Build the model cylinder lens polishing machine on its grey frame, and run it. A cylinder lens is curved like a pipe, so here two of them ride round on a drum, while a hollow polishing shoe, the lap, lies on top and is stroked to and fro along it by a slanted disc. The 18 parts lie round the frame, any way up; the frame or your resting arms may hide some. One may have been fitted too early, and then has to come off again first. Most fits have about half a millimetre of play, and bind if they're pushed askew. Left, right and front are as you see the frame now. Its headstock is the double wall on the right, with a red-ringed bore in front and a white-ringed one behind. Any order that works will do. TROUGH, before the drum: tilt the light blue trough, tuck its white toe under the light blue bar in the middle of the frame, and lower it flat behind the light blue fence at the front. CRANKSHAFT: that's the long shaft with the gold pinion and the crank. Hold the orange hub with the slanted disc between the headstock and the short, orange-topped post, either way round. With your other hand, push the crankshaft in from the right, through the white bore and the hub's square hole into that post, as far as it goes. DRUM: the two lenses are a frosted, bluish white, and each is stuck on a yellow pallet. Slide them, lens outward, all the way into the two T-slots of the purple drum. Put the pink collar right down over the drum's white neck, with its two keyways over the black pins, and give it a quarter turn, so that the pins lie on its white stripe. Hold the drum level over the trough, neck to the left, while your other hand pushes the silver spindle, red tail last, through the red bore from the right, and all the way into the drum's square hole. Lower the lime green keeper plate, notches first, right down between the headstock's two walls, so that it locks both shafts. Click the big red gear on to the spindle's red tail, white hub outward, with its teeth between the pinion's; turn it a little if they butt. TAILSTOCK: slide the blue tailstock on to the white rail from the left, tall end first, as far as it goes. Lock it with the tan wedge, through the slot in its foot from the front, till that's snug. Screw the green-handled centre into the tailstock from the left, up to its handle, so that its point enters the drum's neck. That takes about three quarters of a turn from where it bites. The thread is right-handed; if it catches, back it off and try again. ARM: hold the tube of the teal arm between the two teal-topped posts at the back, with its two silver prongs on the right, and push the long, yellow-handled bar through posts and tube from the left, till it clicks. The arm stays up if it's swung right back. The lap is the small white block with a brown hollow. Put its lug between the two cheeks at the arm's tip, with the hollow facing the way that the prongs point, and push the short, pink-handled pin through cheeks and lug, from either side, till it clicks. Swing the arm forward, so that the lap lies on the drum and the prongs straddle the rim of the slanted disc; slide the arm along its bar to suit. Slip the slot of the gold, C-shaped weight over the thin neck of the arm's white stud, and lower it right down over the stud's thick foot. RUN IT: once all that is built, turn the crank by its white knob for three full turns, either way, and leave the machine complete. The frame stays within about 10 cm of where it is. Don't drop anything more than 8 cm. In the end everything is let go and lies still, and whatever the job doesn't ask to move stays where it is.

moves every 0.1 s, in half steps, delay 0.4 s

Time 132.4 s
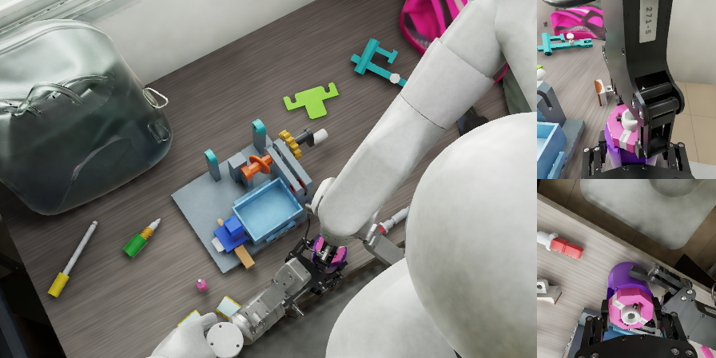C572 R528789313501600500459500409049e573674359 L527796315571527565568500427060e448713244

R500502500498466499490
R500502500500480500490
R500502500500494500490e506508501
Re508510502
hold
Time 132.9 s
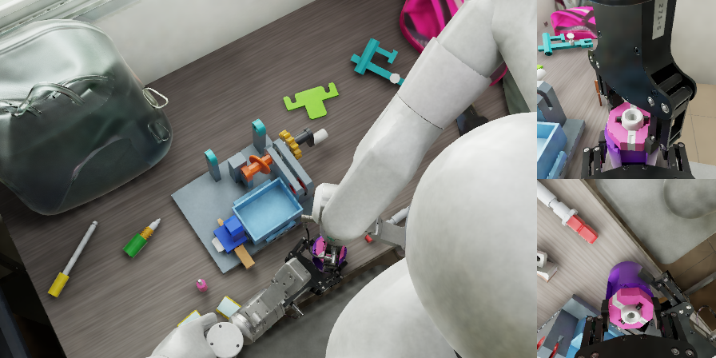C572 R528789313501600500491500400049e572673358 L527796315571527566568500427060e448713244

hold
hold
R501496498497504501490
R501492498495508501490
R500482500496506502490
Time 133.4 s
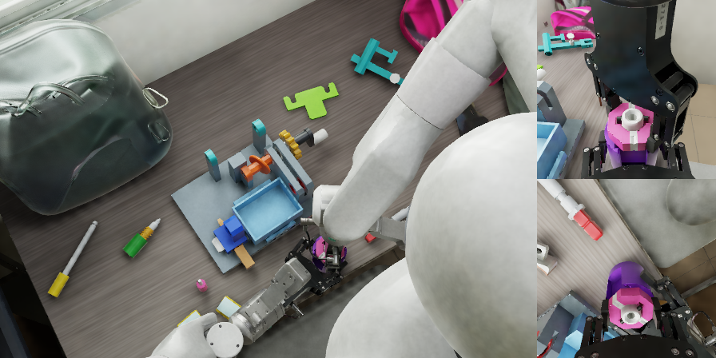C572 R528789313501600500494500400049e572673358 L527796315571527566568500427060e448713244

R500472500
R498466499e517490507
R498466499e515490506
R498478499
R500490500
hold
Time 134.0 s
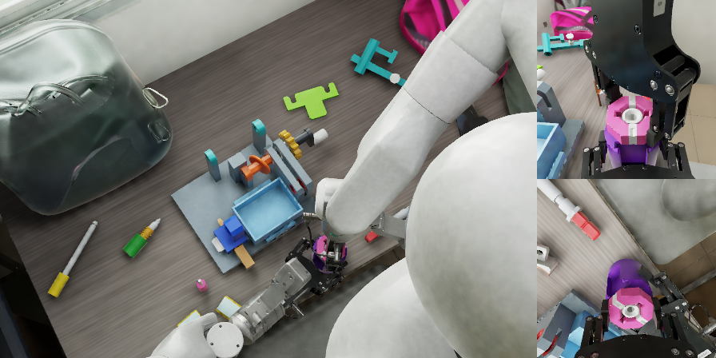C572 R528785313500600498491498400049e575672359 L527796315571527565568500427060e448713244

hold
hold
L500500500500500500514
L500500500500500500509
L500500500500500500508
hold
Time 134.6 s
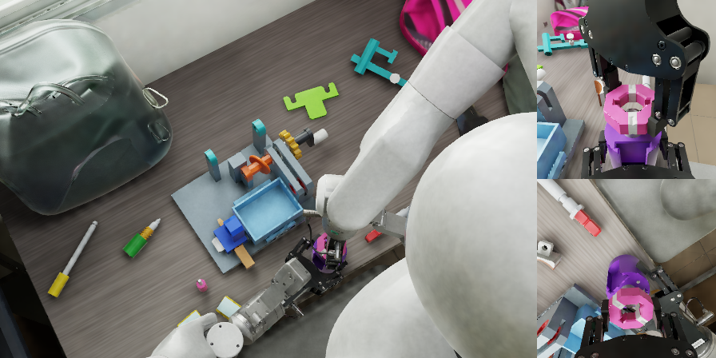C572 R528782313500600498491498400049e576671360 L527796315571527565568500427060e448713244

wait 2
R520486514 L485494486
R539472525 L468488472
R553472540 L468482472495500504500
R557476545 L479478481492500509500
R560480549 L483472485491502511500
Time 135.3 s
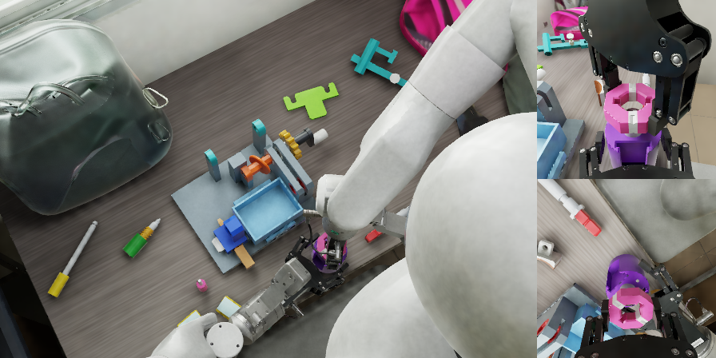C572 R529781314500600498491498400049e579669361 L526796314571527566568500427068e447711243

R536488530e560500505 L489482491494502506500
R536492530e564506501 L488480493492500509500
R545492533 L484478488486500515500
R560490544 L477468489485500517500
R537494531 L487476495492500509500e485470475
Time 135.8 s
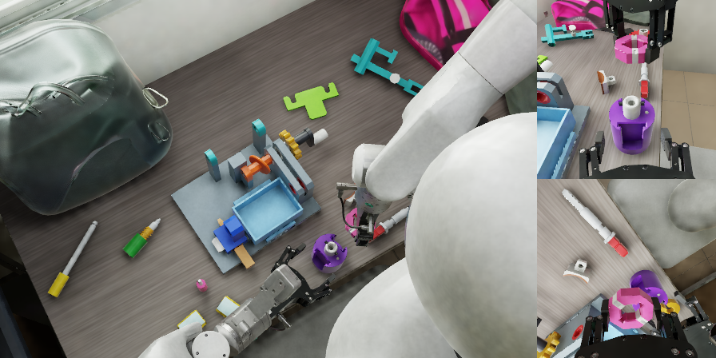C572 R542775323500600499491499400049e595663363 L520792309569535564568500427068e440703238

R537496531e564508489 L485478494492500509500e487472474
R549496538e580508482 L478480490486502515500
R560496544 L473474491484502519500
R538496527 L483480497491500511500
R537496531 L479480492488500512500
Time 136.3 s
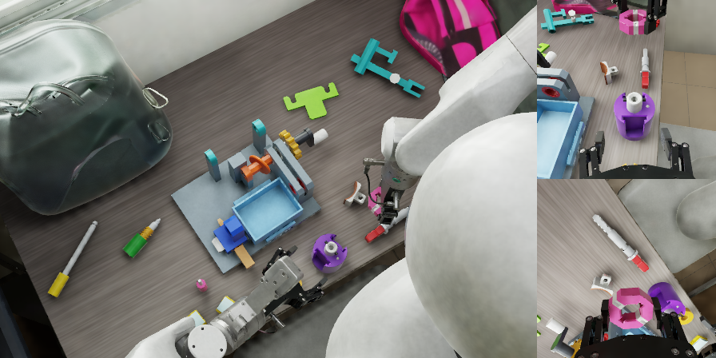C572 R551773332500600499492499400049e611662362 L516788306563550559568500427068e435694233

R548496540 L466480483482500519500
R544496535 L470478492488500516500
R520498517 L468478491485502517500
R505500503 L457480482477502524500
L448476486477500528500
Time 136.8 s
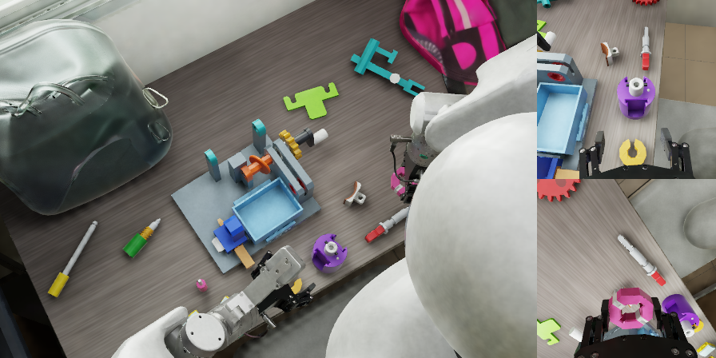C572 R563772341500600498492498400049e625661357 L509784303555567550568500426068e432686228

L449478489479502527500
L448484486479502527500e499488495
L445488487478500526500e498494503
L448494486478500526500
L450496487477502528500
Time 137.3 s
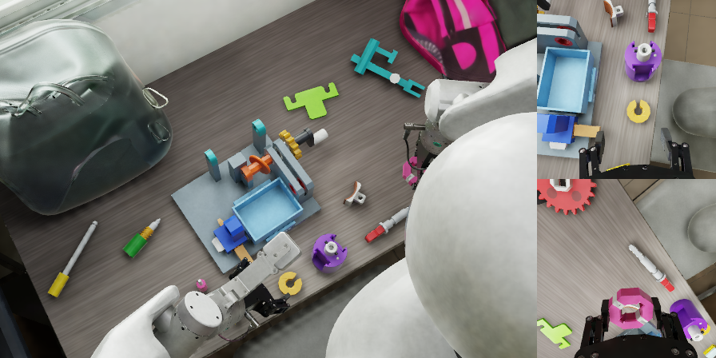C572 R565772343500600498491498400049e630661355 L497780298539586535567500426068e431678226

L451502485477504528500
L452508488478504526500
L450518487478502526500
L455526485475500527500
L475518492485500517500
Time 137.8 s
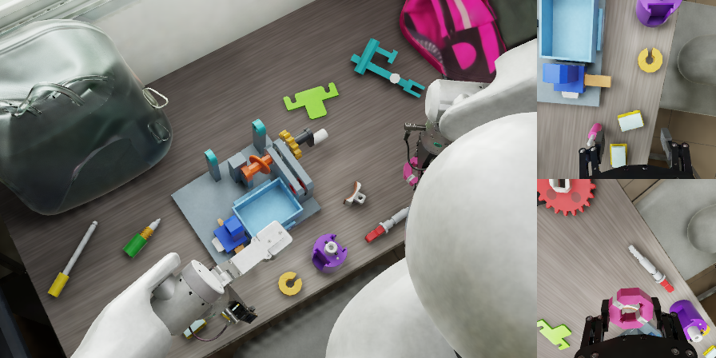C572 R566772343500600498491498400049e630661355 L483780293515598514566501425068e430677230

L486520496488502512500
L482526492486502515500
L485528494485502517500e510498571
L491518495489500510500e507486560
L489512503495502509500
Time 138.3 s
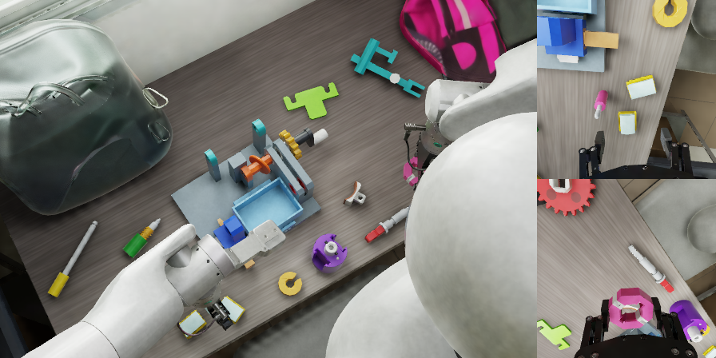C572 R566772343500600498491498400049e630661355 L473785289496600497566501425068e430679242

L493514500493502508500
L498516496493502505500e509498540
L496514500496502507500
L496512500496500507500
L499514497495500504500
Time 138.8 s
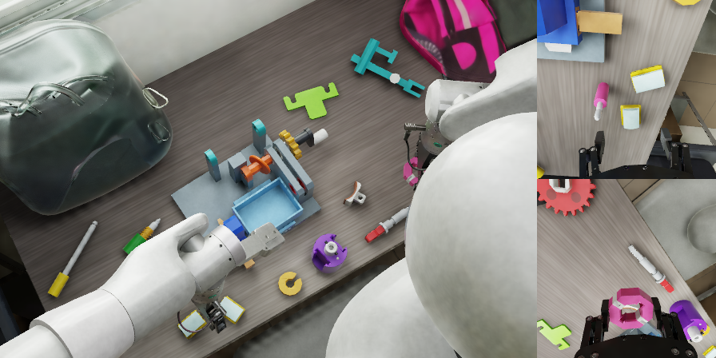C572 R566772343500600498491498400049e630661355 L470790288486598488565500424068e432679253

L498514499495500504500
L499508497e509488533
Le506486525
L495498504
hold
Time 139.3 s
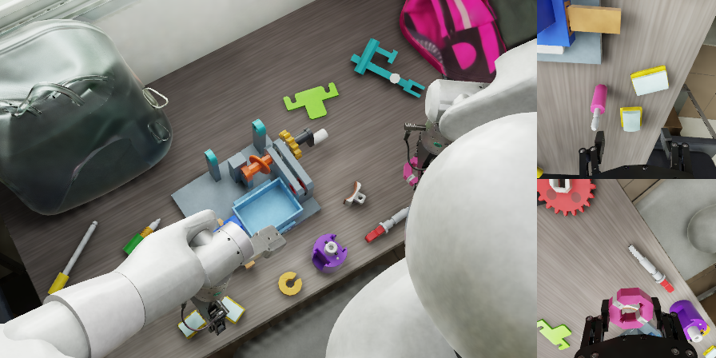C572 R566772343500600498491498400049e630661355 L469793288481597484565500424068e434680260

hold
hold
hold
L497518498499500502472
L494530494499500502472
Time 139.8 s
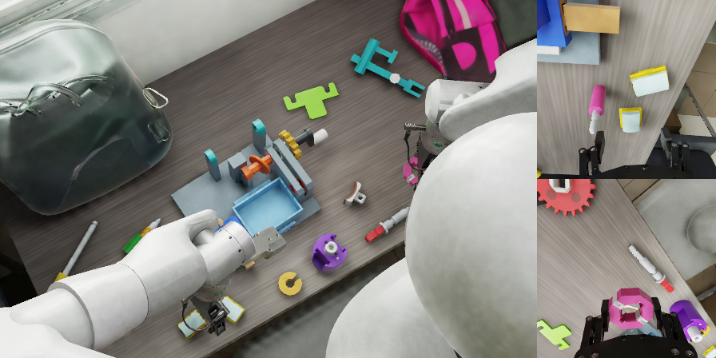C572 R566772343500600498491498400049e630661355 L469793288481597484565500424068e435679263

L495532493500502500481
L497520494e508492521
L496516495e507490523
L493514500
L494516499
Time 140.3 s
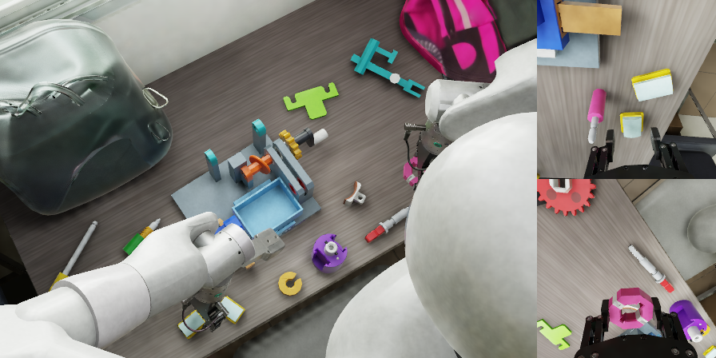C572 R566772343500600498491498400049e630661355 L468798287480597484565500424041e436680264

L498514496
L498514496
L498514496
L498514496
L499508497
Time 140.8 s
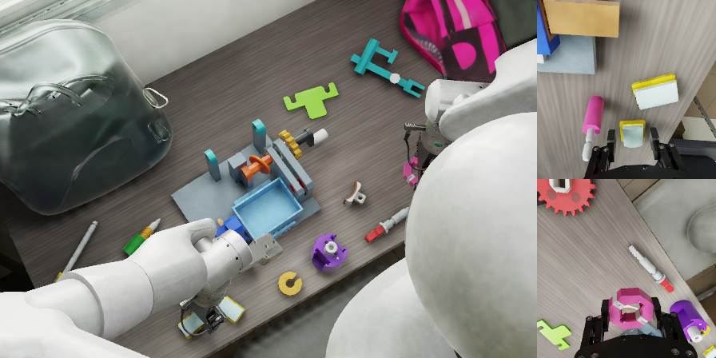C572 R566772343500600498491498400049e630661355 L467802286480597484565500424041e437680267

L501504498
hold
hold
L501500498500500500460
L501500498500500500460
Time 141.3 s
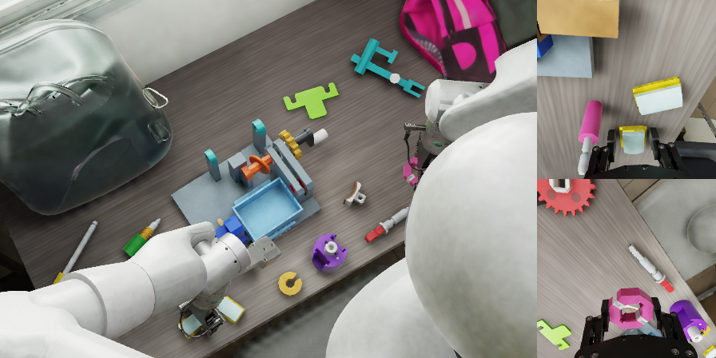C572 R566772343500600498491498400049e630661355 L467804286480597484565500424041e438681267

L500500500500500500471
L500500500500500500475
L501500498500500500475
L501500498500500500475
hold
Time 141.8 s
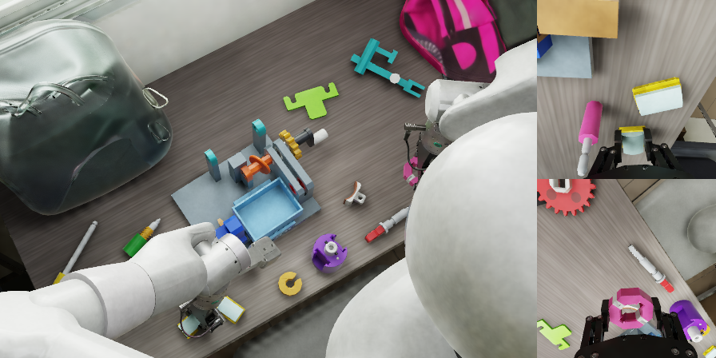C572 R566772343500600498491498400049e630661355 L467804286480597484565500424026e437680266

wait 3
L500474500
L500446500
L505438512511500490490
L513442514518500481490
L518448513521500475490
L523452516523500472490
L528458519523500472490e478480406
L533460519523500472490e484498400
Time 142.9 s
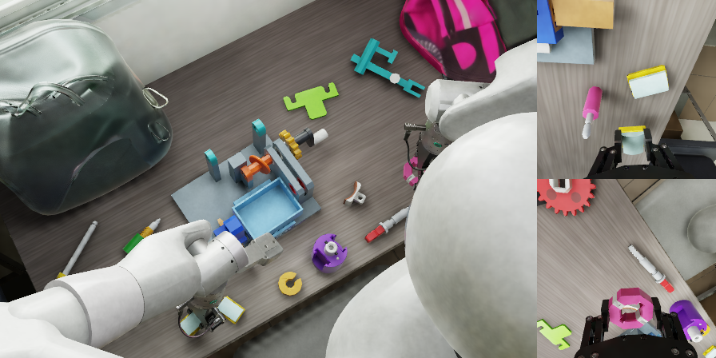C572 R566772343500600498491498400049e630661355 L469794286488599489565499424026e434674259

L542468520524498470490
L543472521524500470490
L543476521523500472490
L543480521523500472490e504522438
L546486520523500472490e506530443
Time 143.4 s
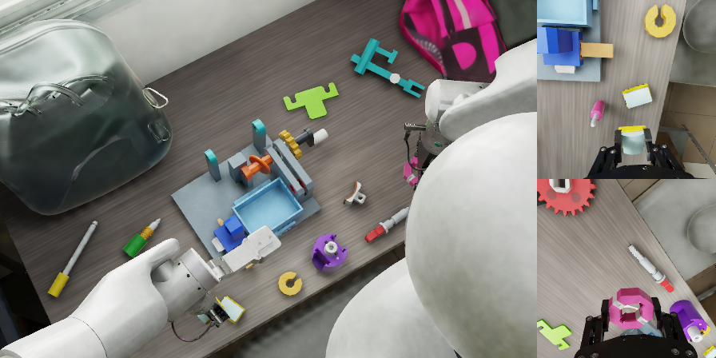C572 R566772343500600498491498400049e630661355 L478783291514598510564499423026e429668240

L546490520522498471490
L546494520522500471490
L545496522522502474490
L546500520522500474490
L549502519523500472490e505536503
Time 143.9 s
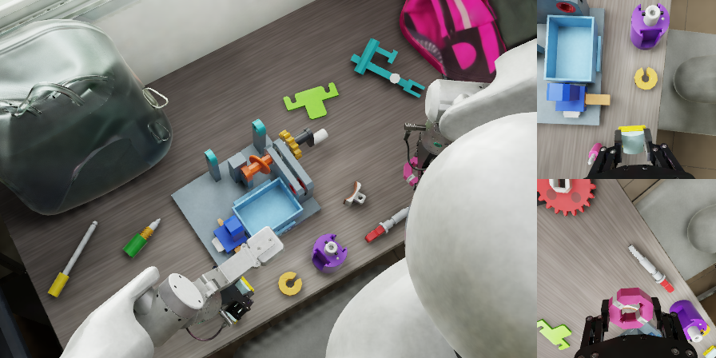C572 R566772343500600498491498400049e630661355 L491778297539587530563499423026e429671228

L549506519522502471490e506542510
L549508519522502471490
L549508519522502474490
L547510518520502474490
L531510511512500484490
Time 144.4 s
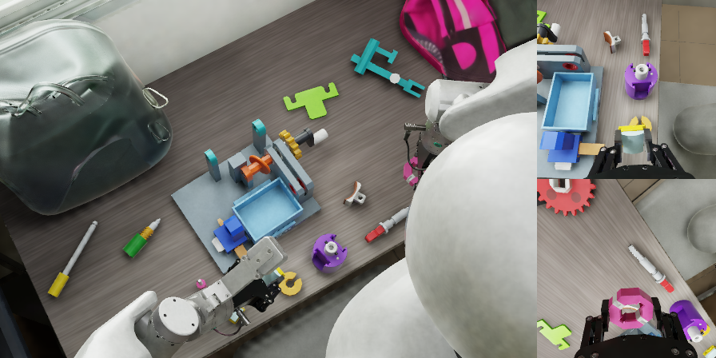C572 R566772343500600498491498400049e630661355 L504777303560565547562499422026e430678228

L524510510511500485490
L525506512514500485490
L528510512513502486490
L521508508509502489490
L517508507508502491490
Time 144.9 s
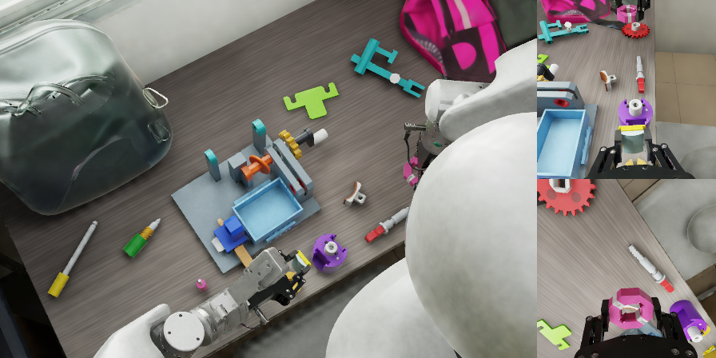C572 R566772343500600498491498400049e630661355 L514778307571544555562498422026e433688234

L512506507507500492490
L512506507507500492490e512524503
L512506507507500492490
L513506505506500494490
L513506505506502494490
